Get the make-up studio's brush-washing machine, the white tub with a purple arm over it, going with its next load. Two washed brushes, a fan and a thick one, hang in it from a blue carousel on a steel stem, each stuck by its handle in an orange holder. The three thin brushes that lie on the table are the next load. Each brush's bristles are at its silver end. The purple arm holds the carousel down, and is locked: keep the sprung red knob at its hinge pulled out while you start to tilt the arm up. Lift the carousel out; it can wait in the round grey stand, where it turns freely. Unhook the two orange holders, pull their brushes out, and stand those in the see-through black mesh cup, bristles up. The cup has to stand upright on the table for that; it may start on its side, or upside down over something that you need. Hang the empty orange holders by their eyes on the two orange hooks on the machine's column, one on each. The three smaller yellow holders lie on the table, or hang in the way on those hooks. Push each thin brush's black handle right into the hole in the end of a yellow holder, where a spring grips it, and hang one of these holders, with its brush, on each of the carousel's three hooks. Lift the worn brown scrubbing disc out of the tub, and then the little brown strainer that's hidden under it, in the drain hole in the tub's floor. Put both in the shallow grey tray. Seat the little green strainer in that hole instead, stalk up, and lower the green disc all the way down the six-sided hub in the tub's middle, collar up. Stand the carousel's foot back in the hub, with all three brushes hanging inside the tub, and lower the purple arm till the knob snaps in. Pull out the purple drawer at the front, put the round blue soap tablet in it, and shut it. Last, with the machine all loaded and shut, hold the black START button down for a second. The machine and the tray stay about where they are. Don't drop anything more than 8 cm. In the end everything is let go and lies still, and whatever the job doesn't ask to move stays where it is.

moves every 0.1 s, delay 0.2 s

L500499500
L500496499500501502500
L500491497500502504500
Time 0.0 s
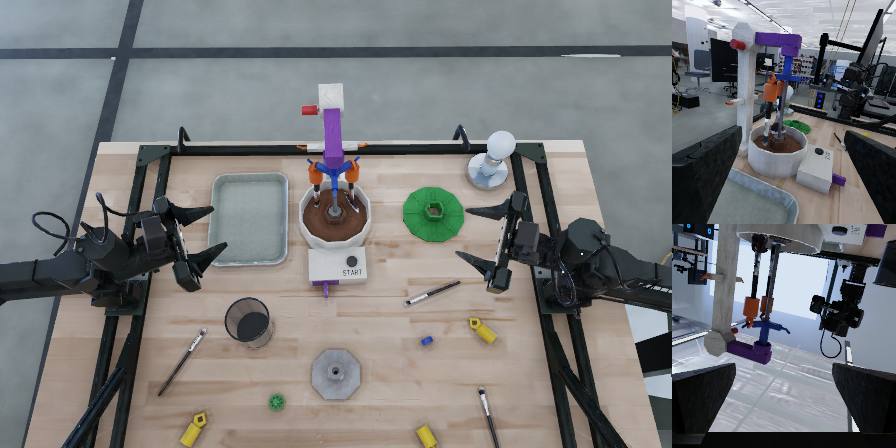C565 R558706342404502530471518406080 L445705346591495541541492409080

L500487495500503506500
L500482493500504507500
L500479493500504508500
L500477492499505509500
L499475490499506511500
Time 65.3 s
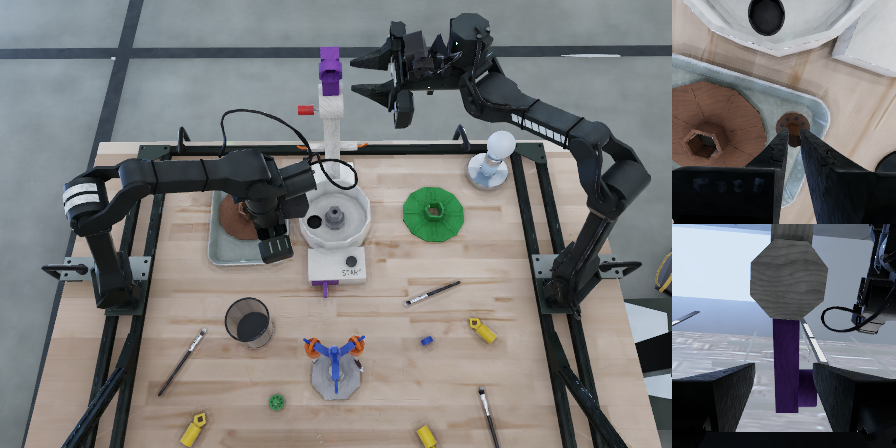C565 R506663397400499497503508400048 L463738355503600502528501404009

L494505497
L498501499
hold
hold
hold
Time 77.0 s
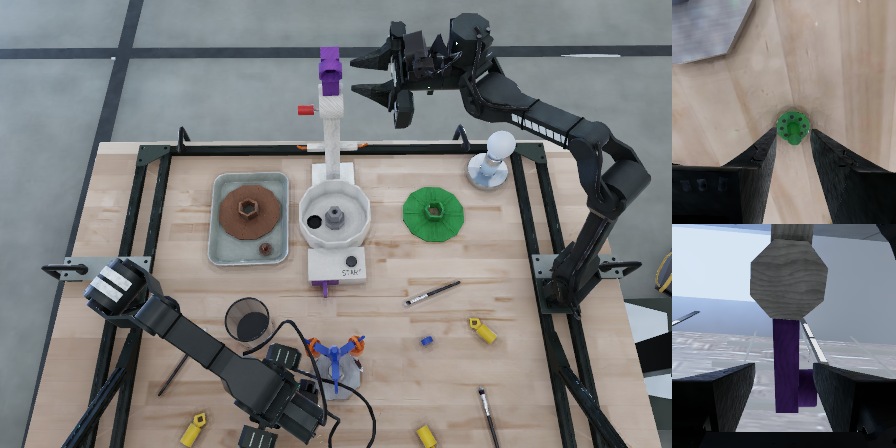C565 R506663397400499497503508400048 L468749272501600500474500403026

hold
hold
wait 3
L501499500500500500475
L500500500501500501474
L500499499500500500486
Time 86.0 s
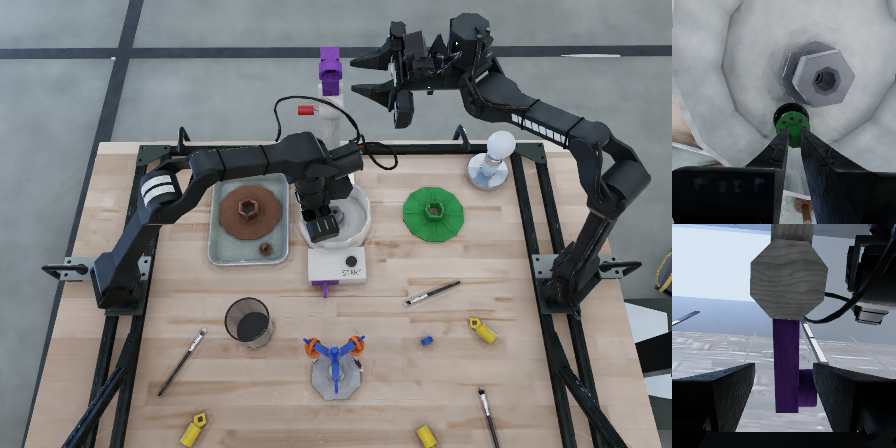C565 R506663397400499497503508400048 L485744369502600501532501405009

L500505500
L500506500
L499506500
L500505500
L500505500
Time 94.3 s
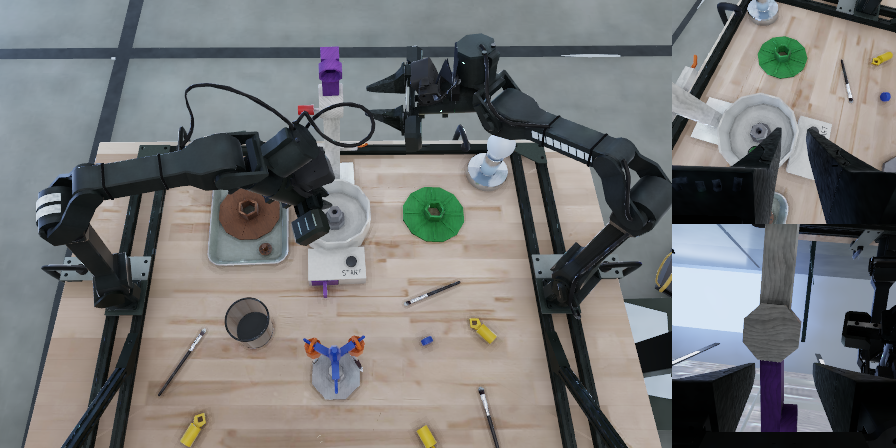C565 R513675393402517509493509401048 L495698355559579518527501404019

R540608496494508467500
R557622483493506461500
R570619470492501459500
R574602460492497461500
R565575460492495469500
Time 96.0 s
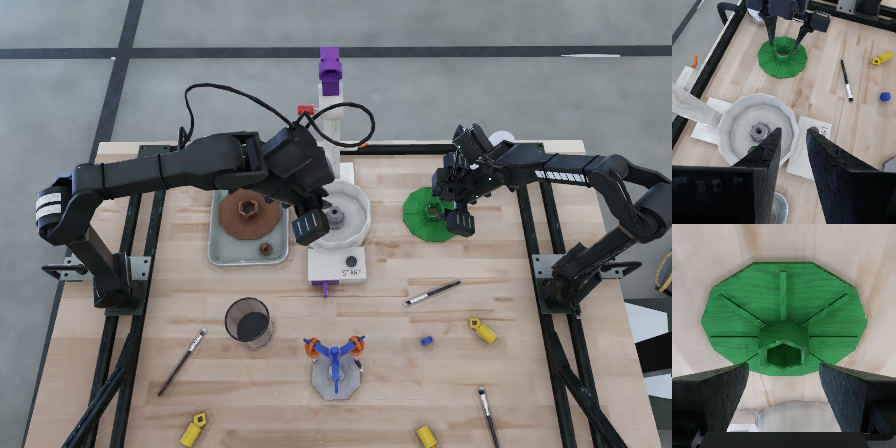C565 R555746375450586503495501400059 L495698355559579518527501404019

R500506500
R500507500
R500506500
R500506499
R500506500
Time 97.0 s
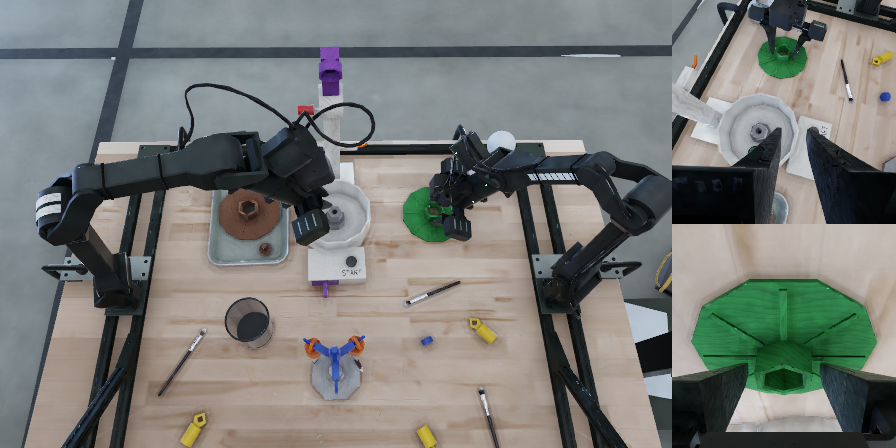C565 R555752375450586503495501400059 L495698355559579518527501404019

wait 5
R500500499499500500460
R500500500500500500460
R499500500500500500460
R499500500500499500460
R500500500500500500460
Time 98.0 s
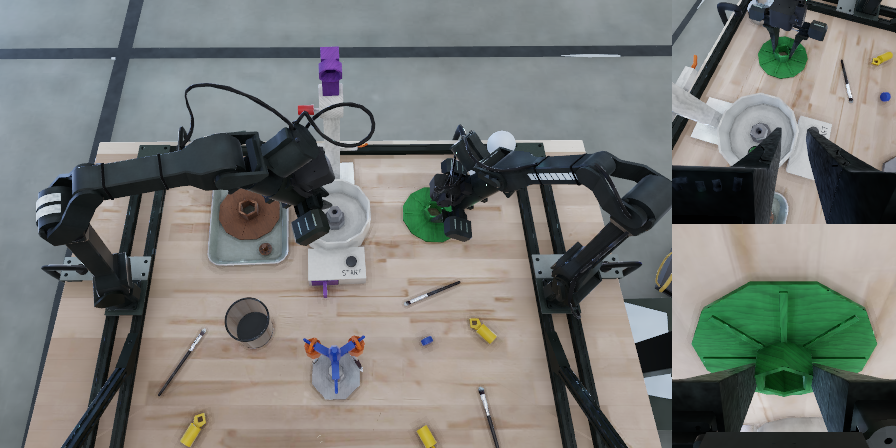C565 R555752375450586503495500400042 L495698355559579518527501404019

R500500501500500500460
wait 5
L494500501500499500500
L477500503500497501500
L458502504499495501500
L449505505499495501500
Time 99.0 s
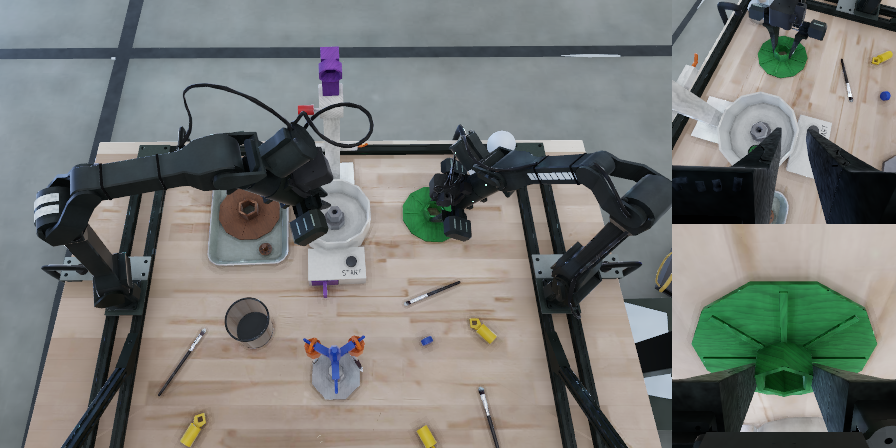C565 R555752375450586503495500400042 L493698355559579518528501404019

L452507503499495501500
L466506501500496501500
L485503500
L497502500
hold
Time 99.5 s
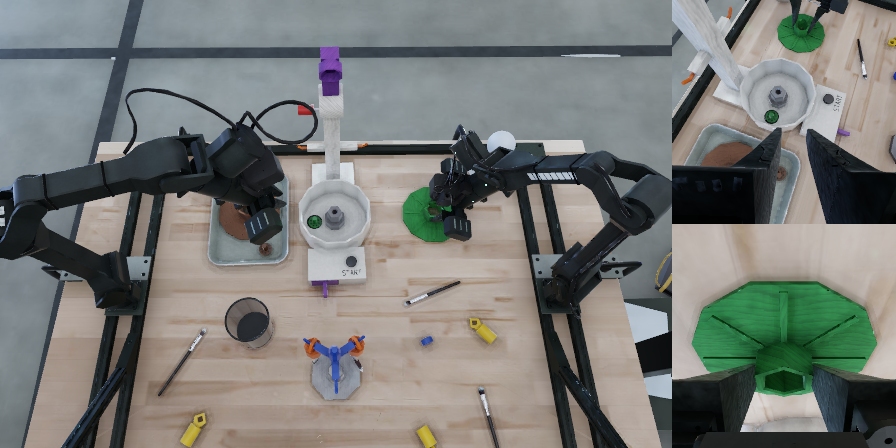C565 R555752375450586503495500400042 L473699356557580522535501406019

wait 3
R500488500
R500478499
R500465499
R500458500
R500461500
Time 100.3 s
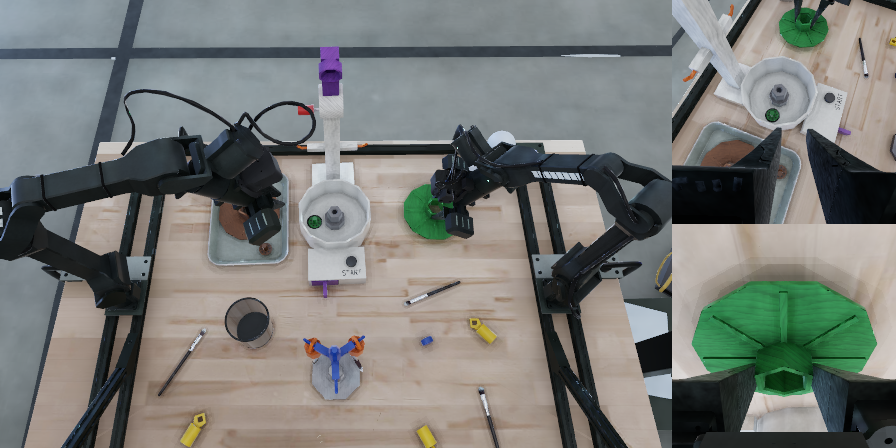C565 R555746375450587502495500400042 L472699356556580522535501406019

R501469500
R500483500
R500494500
hold
hold
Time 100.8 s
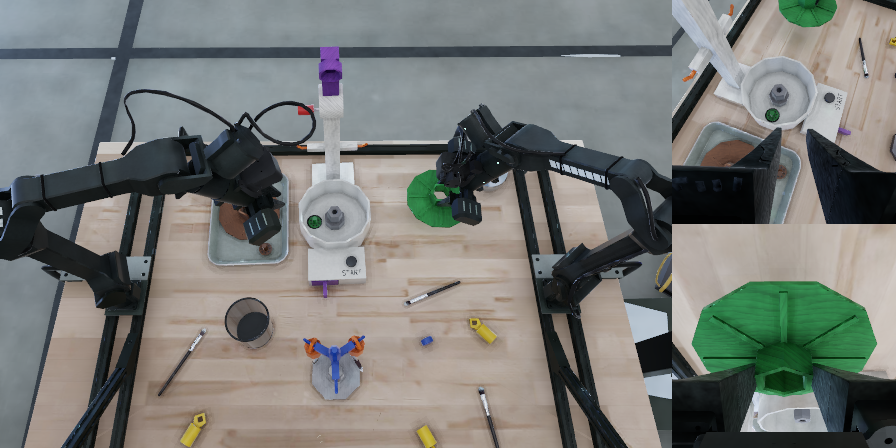C565 R555732375450587503495500400042 L472699356556580522535501406019

R496499501
R485496504
R468491508501498500490
R453490509
R441490506500497500490
R432493501500497500490
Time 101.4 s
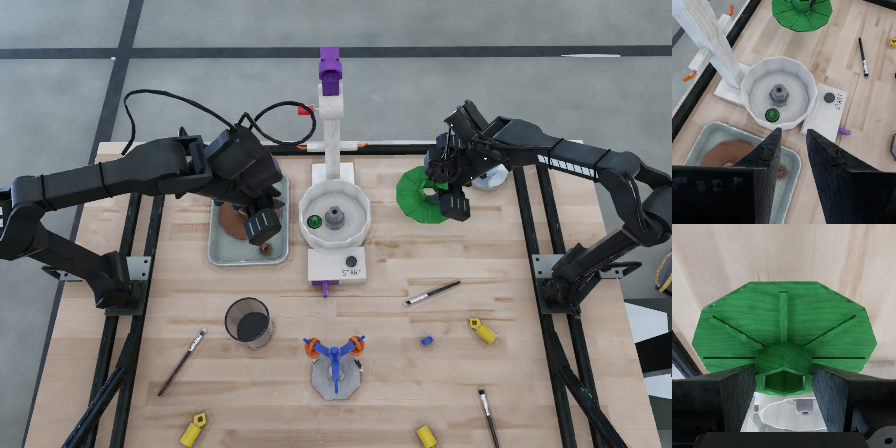C565 R546730377450587502497501400042 L472699356556580522535501406019

R427495496500497501490
R428499489
R432502484500498501490
R442505481500498501490
R456505483500498501490
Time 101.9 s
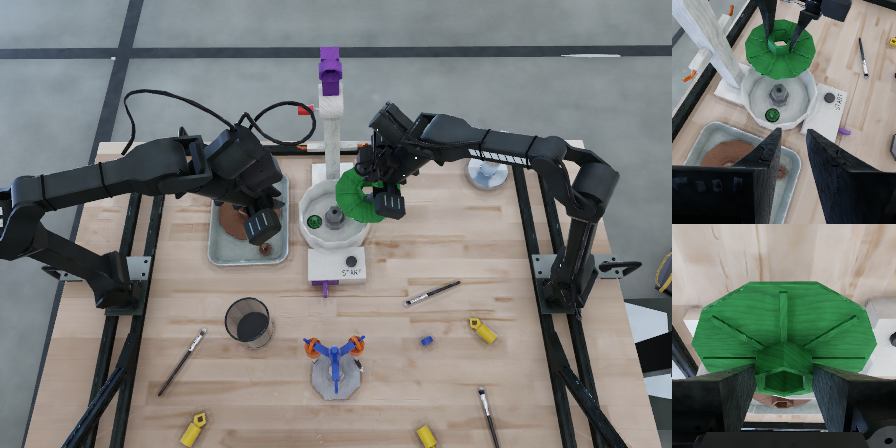C565 R512729376450586500501501400042 L472699356556580522535501406019

R473503488
R489501496
hold
hold
hold
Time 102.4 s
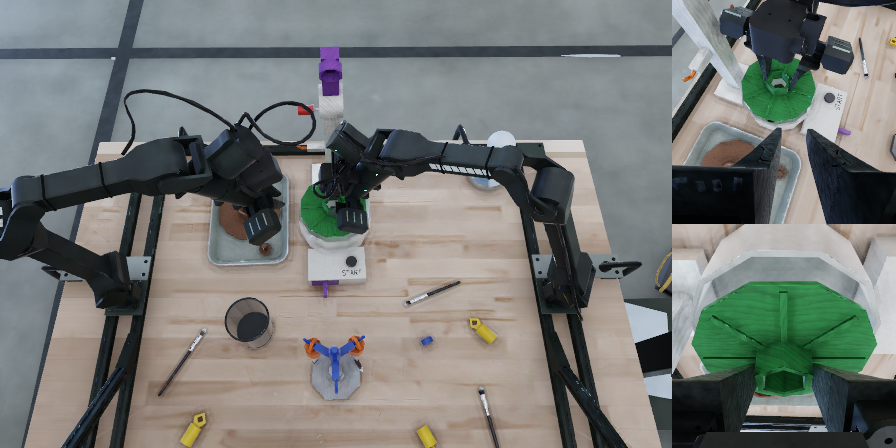C565 R497731370449586499504502400042 L472699356556580522535501406019

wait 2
R500502500
R500504501
R500505500
R501505499
R501505499
R500505500
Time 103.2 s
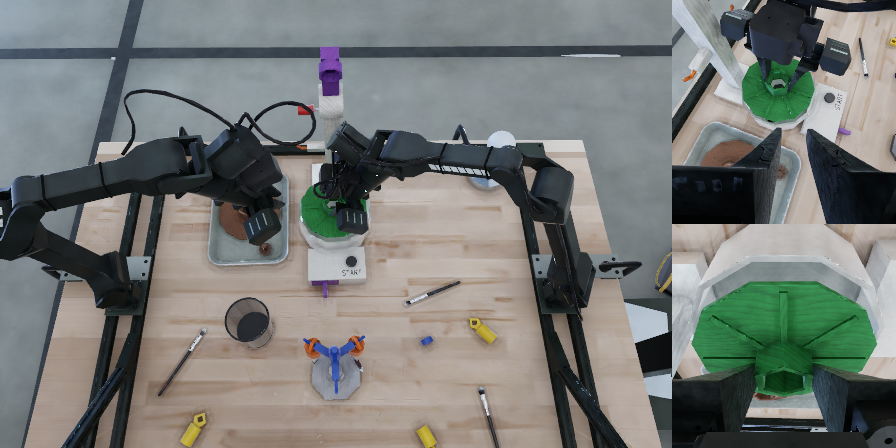C565 R497732370449586499504501400042 L472699356556580522535501406019

R500504501
R500505499
R500506499
R500506499
R501506500
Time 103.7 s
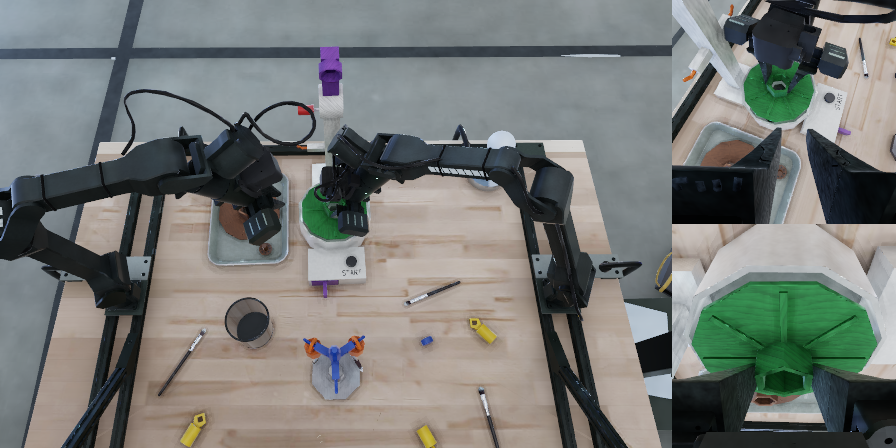C565 R497735370449586499504501400042 L472699356556580522535501406019

R501505500
R500504500
R499504500
R500505500
R500505500
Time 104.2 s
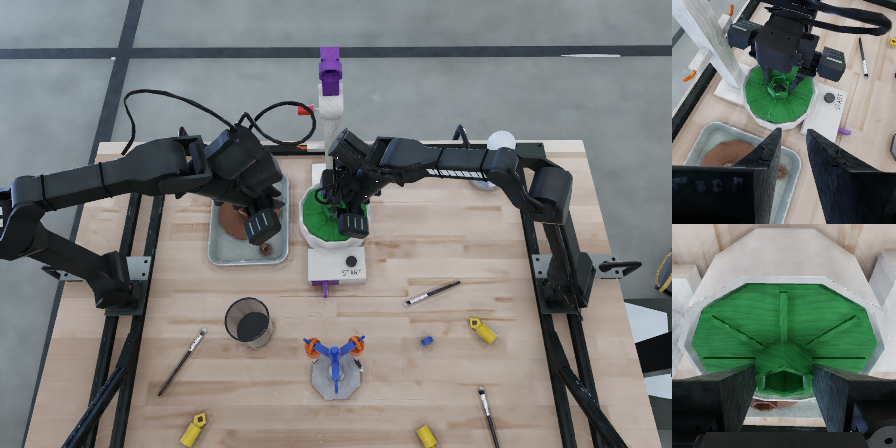C565 R497737370449586499504501400042 L472699356556580522535501406019

R500506500
R500506500
R500505500
R500505500
R500505500
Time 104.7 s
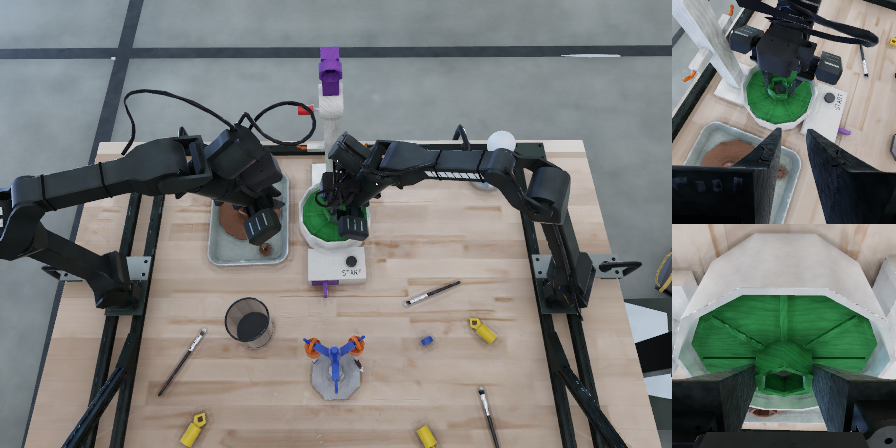C565 R497740369449586499504501400042 L472699356556580522535501406019

R500506500
R500506500
R500505500
R500506500
R500505500
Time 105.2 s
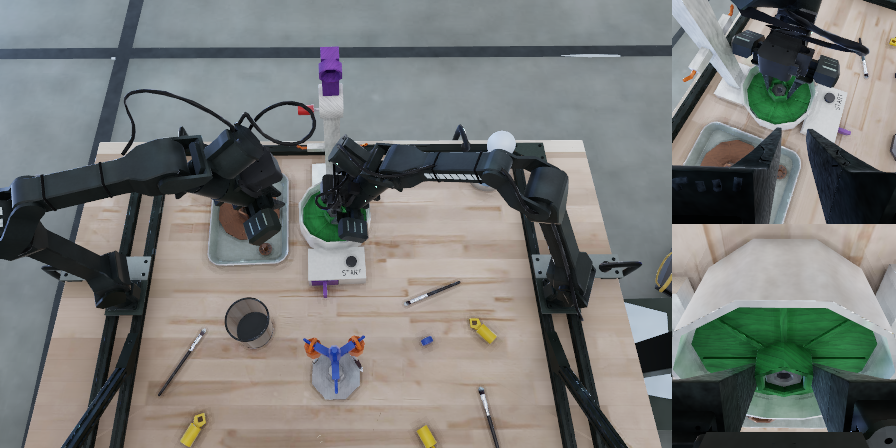C565 R497742369449586499504501400042 L472699356556580522535501406019

R500505500
R500503500
R500500500
R500500500
hold
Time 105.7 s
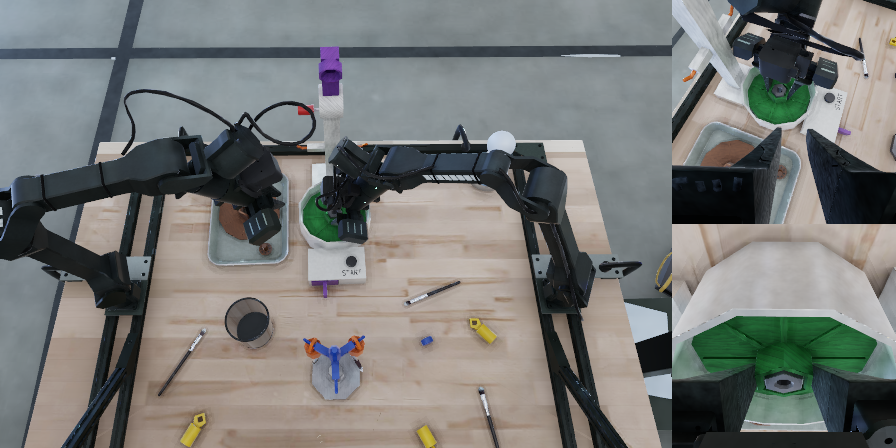C565 R497743370449586499504502400042 L472699356556580522535501406019

hold
hold
R500501500500500500514
R500501500500500500511
R500501500500500500509
hold
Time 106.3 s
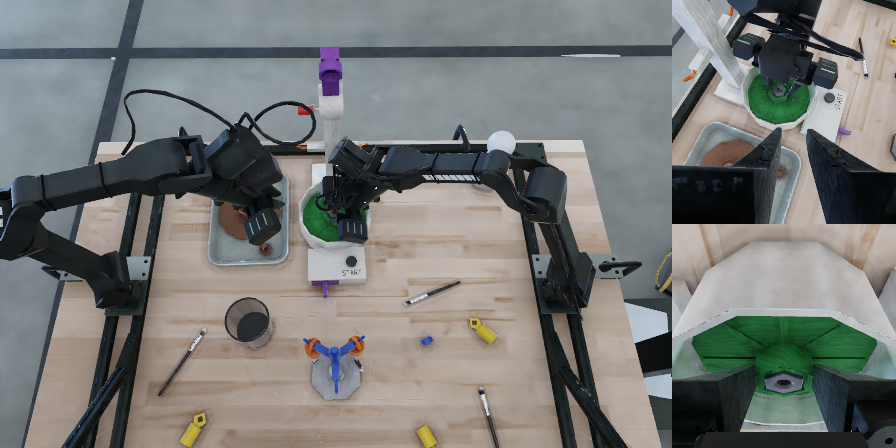C565 R497744370449586499504502400047 L472699356556580522535501406019

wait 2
R501489500
R501478500
R500470500
R500469500
R500481500
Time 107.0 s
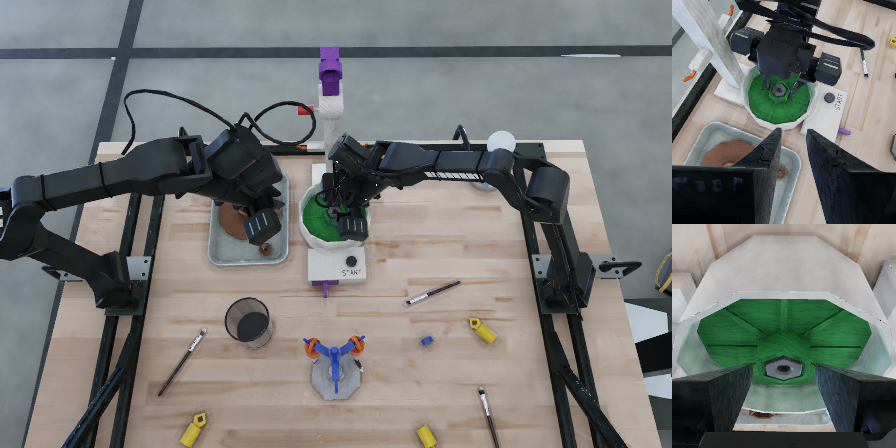C565 R497739369449586499504501400052 L472699356556580522535501406019

R500492500
hold
hold
R503494499
R514481495
R529465491
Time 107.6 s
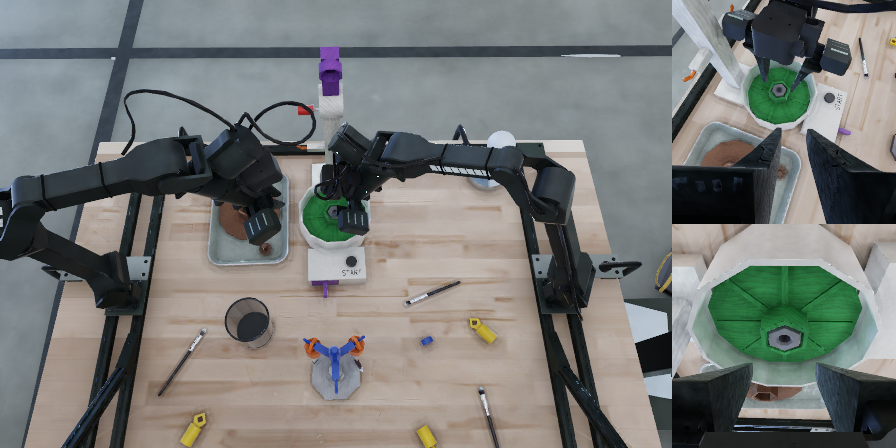C565 R497732369449586499504502400052 L472699356556580522535501406019

R542453486
R550450482
R554454479
R553462479
R544472482500500499500
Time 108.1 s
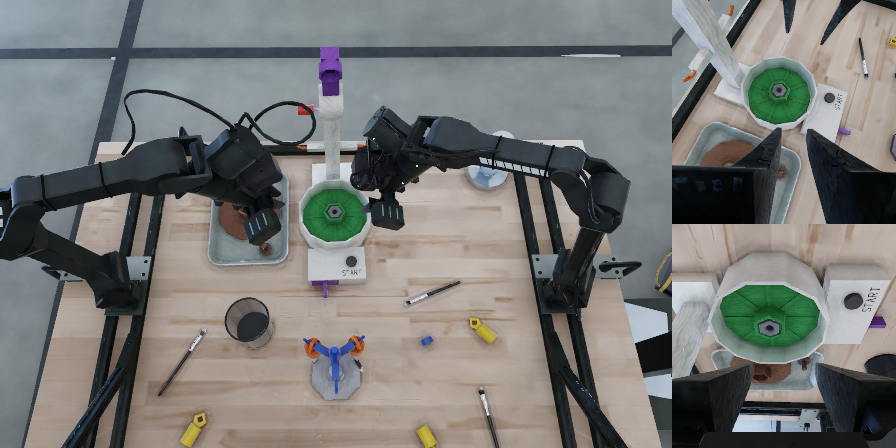C565 R515713364449586500503502400052 L472699356556580522535501406019

R528483488
R511493495
R502499499
hold
hold
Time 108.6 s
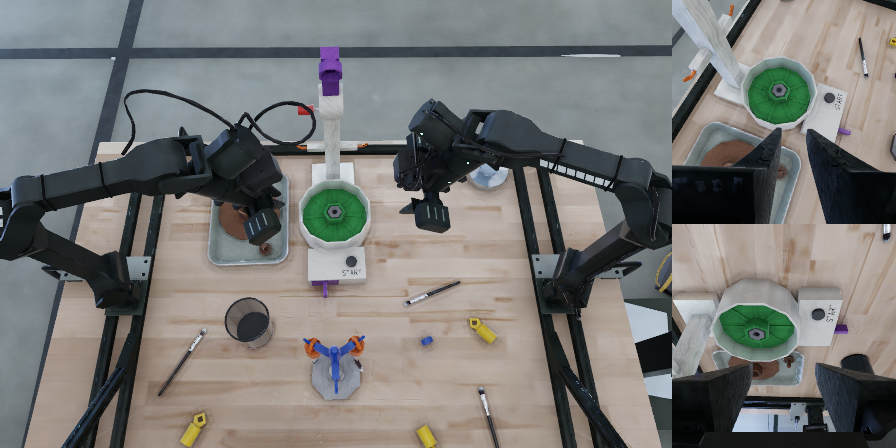C565 R530702357450586500503501400052 L472699356556580522535501406019

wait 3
L502502499498498501500
L505505497495496501500
L507508495493494502500
L509511494491491503500
L512513492489489504500
L513517490488487505500
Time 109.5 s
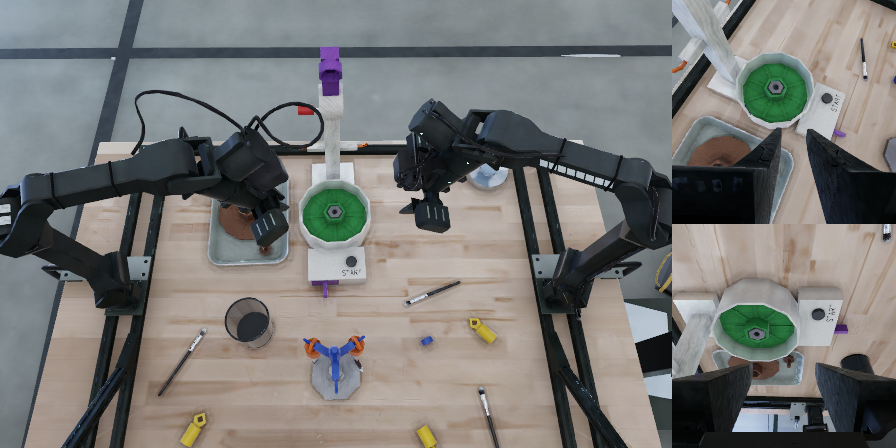C565 R530702357450586500503502400052 L475702355553582520541495409019

L514519489488486505500
L514521488488484506500
L515522487488483507500
L515523485488482507500
L514525483489480507500
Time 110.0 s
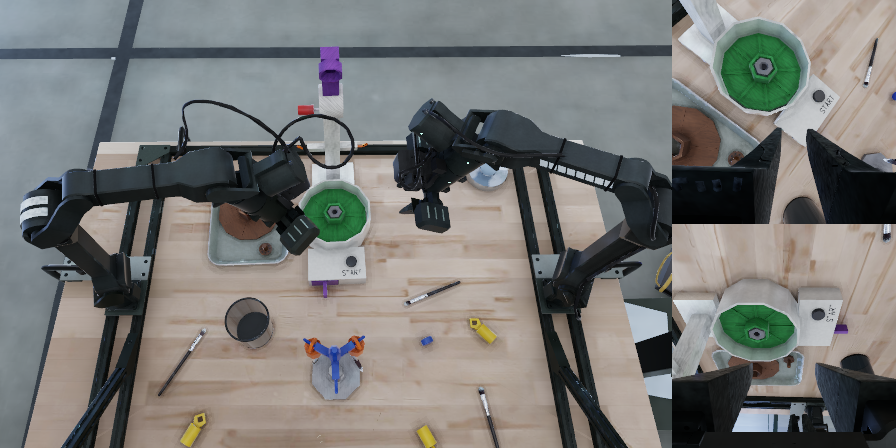C565 R530702357449586500503502400052 L481711349542590514563483424019

L513527483490479508500
L512528483491479508500
L511528483492480509500
L509528483494480509500
L508527482495480508500
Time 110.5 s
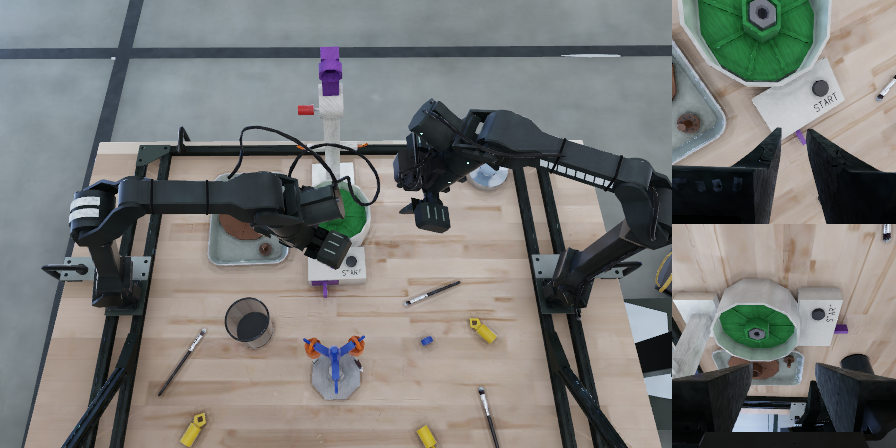C565 R530702357449586500503502400052 L488724340525596510587482454019

L506526483496481508500
L505525484497483507500
L503524486499484507500
L503521488499485506500
L501518489500487505500
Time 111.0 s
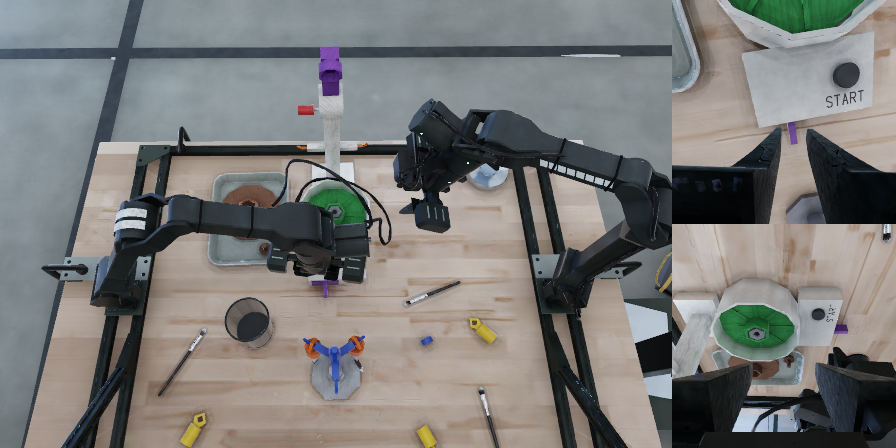C565 R530702357449586500503502400052 L492737331509599508599493485019

L501514491500490504500
L500511494500493503500
L500506496500496502500
L500502499
hold
